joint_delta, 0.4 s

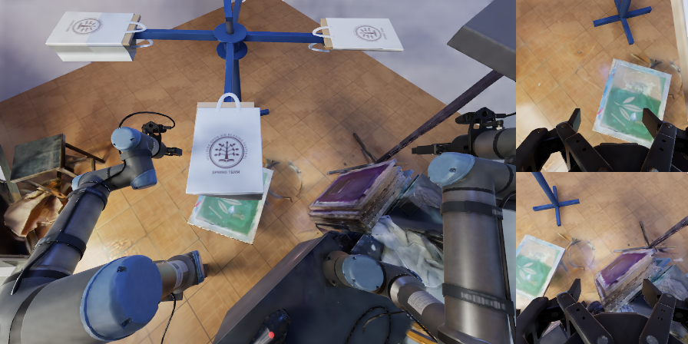R joints -108 -67 -106 -71 99 -18, 377 -611 1087, 45 1 -89, 2 -100 -1, 88. L joints -74 -87 -122 -41 83 17, 527 366 864, 35 -3 -94, -6 -100 1, 87. Camera 70 2 1654, 40 -4 -91, -5 -100 2

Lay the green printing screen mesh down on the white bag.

L530364601415432580501
